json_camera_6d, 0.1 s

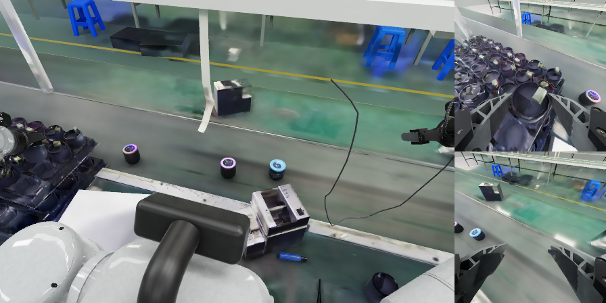R 537 -45 768, -17 -4 98, 97 -15 17, 78. L -607 -25 831, -26 -2 96, 94 -23 25, 62. Camera 774, 0 -73 -68
{"right": {"position": [0.537, -0.045, 0.768], "rotation": [-0.145, -0.987, -0.063, 0.974, -0.153, 0.165], "gripper": 0.078}, "left": {"position": [-0.607, -0.025, 0.831], "rotation": [-0.222, -0.972, -0.080, 0.939, -0.235, 0.250], "gripper": 0.062}}

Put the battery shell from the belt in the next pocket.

{"right": {"position": [0.537, -0.044, 0.768], "rotation": [-0.144, -0.988, -0.062, 0.975, -0.152, 0.164], "gripper": 0.079}, "left": {"position": [-0.608, -0.016, 0.840], "rotation": [-0.224, -0.972, -0.079, 0.939, -0.236, 0.251], "gripper": 0.021}}
